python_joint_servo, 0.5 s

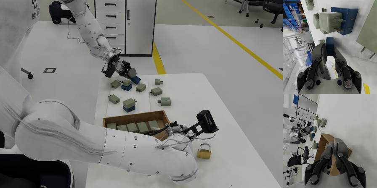R joints -34 -78 75 -32 -19 -39 62, 543 -86 72, 28 88 -39, 38 -48 -79, 0. L joints 9 -29 43 -75 93 36 14, 416 363 38, 68 -51 -52, -47 24 -85, 21. Camera 344 -656 612, 10 83 -55, 99 -12 0
right.servo_j([-0.587, -1.365, 1.311, -0.566, -0.337, -0.686, 1.079])
right.gripper.move(0.000)
left.servo_j([0.154, -0.499, 0.744, -1.303, 1.615, 0.628, 0.252])
left.gripper.move(0.021)

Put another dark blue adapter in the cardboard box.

right.servo_j([-0.592, -1.363, 1.306, -0.562, -0.342, -0.677, 1.084])
left.servo_j([0.161, -0.506, 0.742, -1.294, 1.609, 0.632, 0.256])
left.gripper.move(0.034)
